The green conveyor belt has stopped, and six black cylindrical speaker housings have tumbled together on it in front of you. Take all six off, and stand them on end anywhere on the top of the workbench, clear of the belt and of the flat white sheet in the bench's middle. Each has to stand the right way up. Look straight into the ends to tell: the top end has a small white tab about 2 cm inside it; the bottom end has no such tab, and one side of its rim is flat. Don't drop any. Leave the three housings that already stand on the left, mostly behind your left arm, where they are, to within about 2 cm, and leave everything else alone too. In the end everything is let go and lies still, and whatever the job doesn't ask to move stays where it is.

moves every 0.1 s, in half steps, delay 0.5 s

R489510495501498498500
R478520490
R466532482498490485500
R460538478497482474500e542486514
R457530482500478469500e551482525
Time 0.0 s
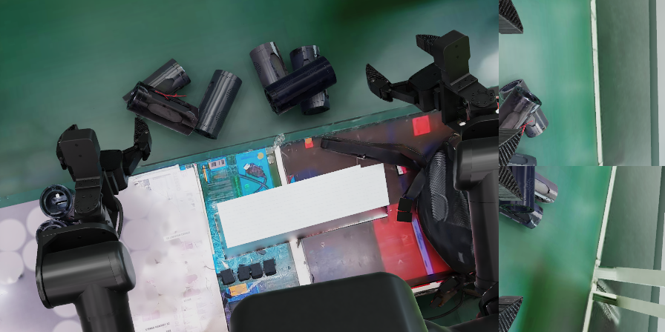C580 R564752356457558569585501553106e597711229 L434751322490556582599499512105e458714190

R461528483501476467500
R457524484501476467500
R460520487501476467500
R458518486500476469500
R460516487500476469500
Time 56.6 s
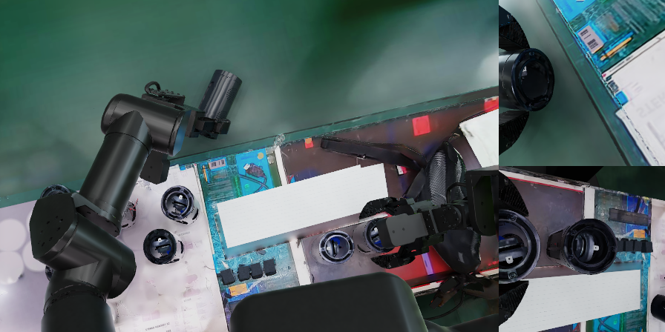C580 R558779268454588488474500597086e641656265 L479799334538590524412527538062e447691256

R502498501 L501486498498498499490
R502492501 L499470498498496499490
R502486501 L490452493496484499490
R499484502 L482444484493474496490e438500468
R499482504 L474442476491468493490e437506457
R498480506 L464444471493468496490
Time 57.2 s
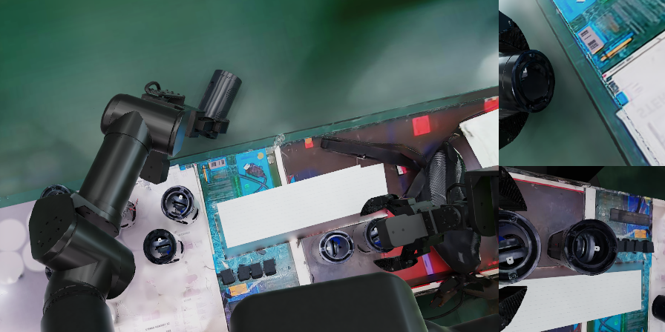C580 R559779268455588489474499597088e641655265 L478799333537590523411527537062e444691255

R500478506 L469446469492466492490
R499476504 L470448467493466490490
R499474504 L466450466494466490490
R499472504498500499500 L467450464494466490490
R500472506496498499500 L467452462493466488490
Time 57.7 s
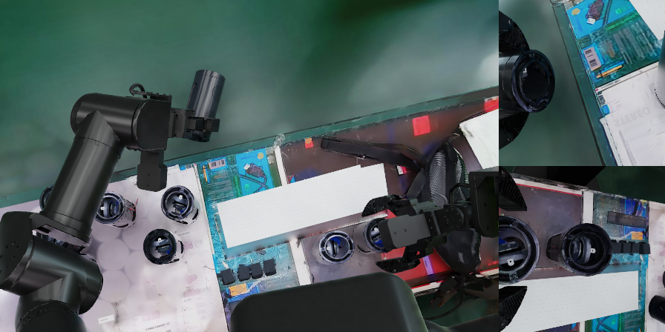C580 R559776267455589488474500597088e642653263 L472786328532592524405529514062e434692247

R498472506497498497500 L467452462494466486490
R500474508495498495500 L464454459496466486490e473510426
R498474506491496493500 L466454457496468486490e472506423
R499476512491496493500 L465456453494470486490
R499478512491496493500 L469456454494470484490
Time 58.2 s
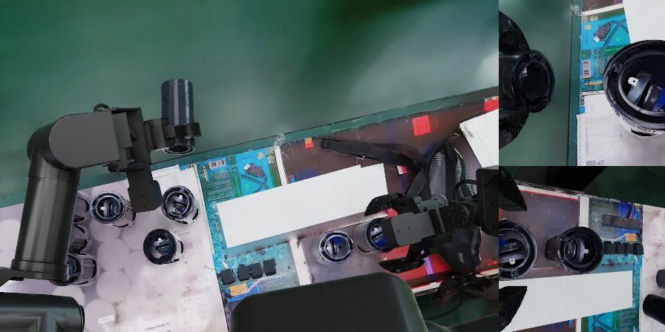C580 R559769267456589486473502596088e644650260 L464774318532591527408537483062e427698230

R498480514492496492500 L467458453496470484490
R498480516492496492500 L470458452497472482490
R499478518494496492500 L471458448495474480490
R500480521494496492500 L469458448495472482490
R502482521494496492500 L472460446495472482490
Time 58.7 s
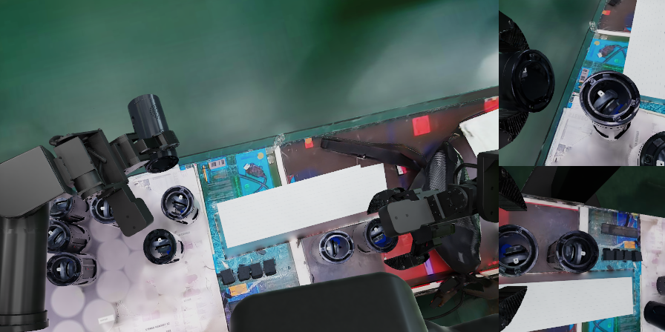C580 R560764267462590478471511595088e644649261 L455762307535588531423546456062e422701212

R504484524494498490500 L475460443493474479490
R508492525496500491500 L475464441494476477490
R508496525496500493500 L475464441494476477490
R510504517496502493500 L480466438494476477490
R509510513498502493500 L481468436494476477490e510472422
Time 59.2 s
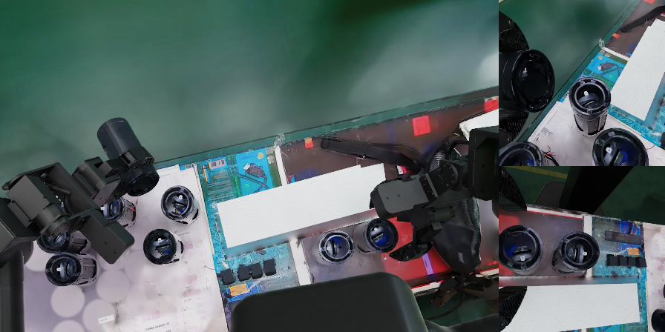C580 R561759270470590469469521593088e642649265 L448752295541583537445555438062e420699193

R507514504500502494500 L485472434492478475490e515472425
R504514501500502494500 L488476432490478476490
R503514497 L495482430491478474490
R504514495497502495500 L499484429491480473490
R504514495497502495500 L504494426489480472490
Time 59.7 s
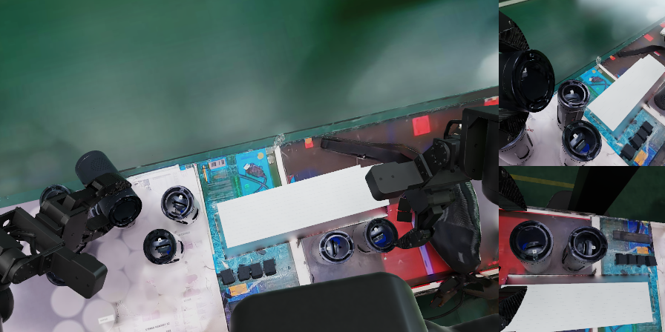C580 R563759274477591466471527592088e640651269 L443742281550576542472560425062e423695175

R502512494499502496500 L508500427489480474490
R501508496 L518514430487482471490
R499504496499502496500 L521520433487482471490
R497498497 L525532441486482469490
R493494502501502498500 L527540447484482468490e524486475
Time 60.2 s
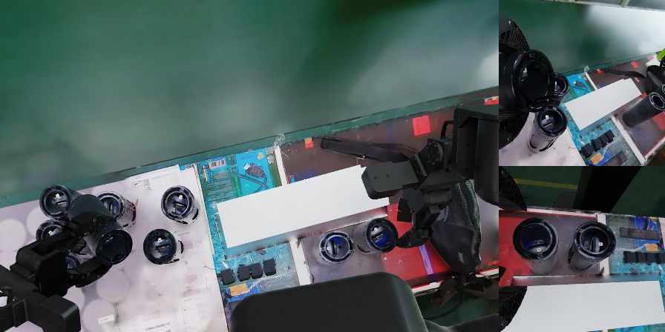C580 R564762274481592466474529592088e638652271 L442738264559566546500557418062e430690159

R495494505 L529550456482484468490e514494487
R494494507 L530554459482486468490
R495494505501502498500 L528558468482486468490
R495494505 L524562475480488467490
R494494507 L518558486481490470490
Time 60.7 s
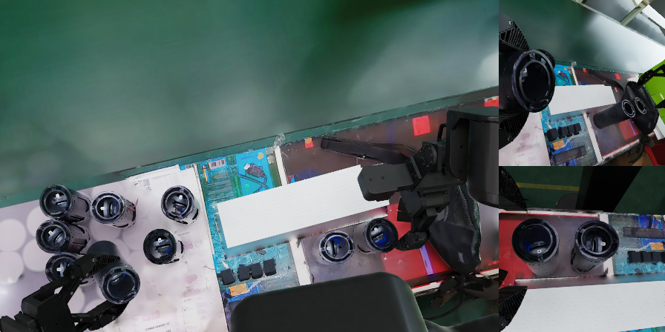C580 R565763273483592466477530593088e637653273 L448744248567556549527543414062e439687150

R495494505 L512550493484492475490
R495496503 L507534498490494483490
R498498501 L502528499491496487490
L502526501493496488490
L501522502494496490490
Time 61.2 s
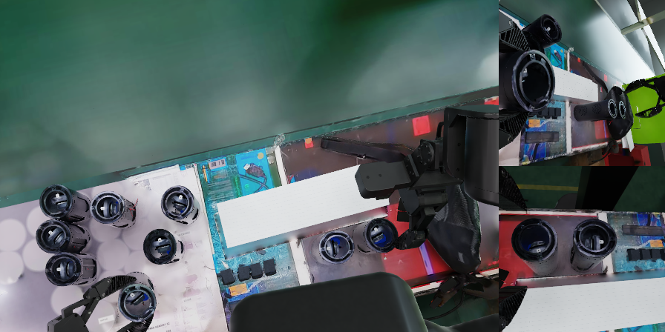C580 R564761274484593466479530593088e637653274 L454758241576544549546518413062e441689151

L501518502496498493490
L501514502495498495490
L501514502
L501510502499498496490
L502510501
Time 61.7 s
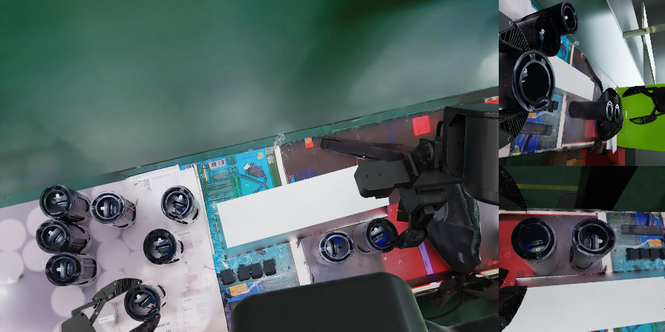C580 R564761274484593466479530593088e636653274 L455766240579538549551505414062e440693156

L499512502
L499508502
hold
hold
hold
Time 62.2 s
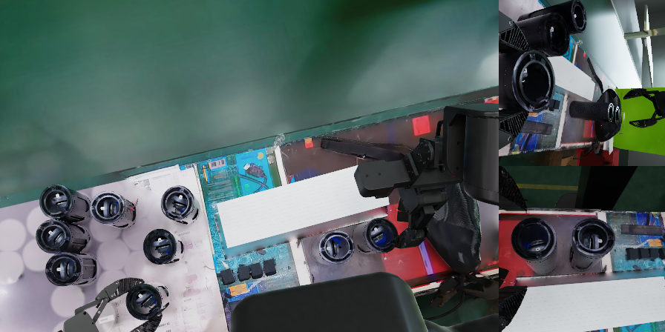C580 R564761274484593466479530593088e636653274 L455770240579537548552501415062e440696158

hold
L502506501498500499490
L502512501
L502514501
L499512502
L499508502
L499506502
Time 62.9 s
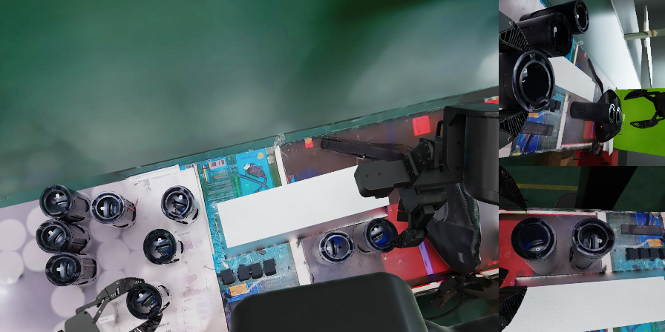C580 R564761274484593466479530593088e636653274 L455771240580536549552500415062e440697160

L500502500500500500526
L500500500500500500526
L499500498500500500524
L499500498500500500511
L486498490
